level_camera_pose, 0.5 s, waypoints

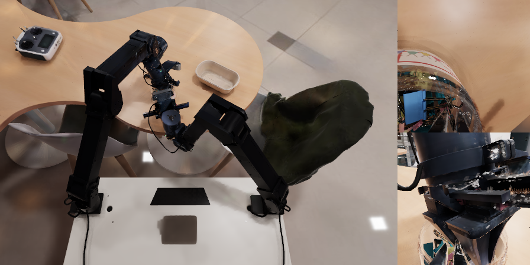R -123 750 584, -30 4 95, 95 1 30, 6. L -104 777 612, 30 94 -14, 79 -33 -52, 8. Camera 826, 2 87 49, 100 -3 0
R469687396470504595595501530006 L474694403530594486579467448008

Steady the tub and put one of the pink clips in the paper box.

R469689396470506595595499530007 L474694402531594485578466448000
